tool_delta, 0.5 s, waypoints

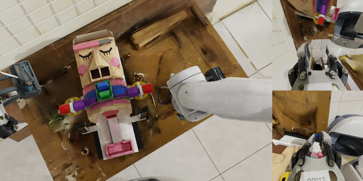R 131 981 213, 6 99 10, 47 6 -88, 14. L -252 762 151, 32 93 16, 47 -1 -88, 54. Camera 1114, 0 97 26, 100 0 0

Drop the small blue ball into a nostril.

R495450387516514439486 L500500500500500500501
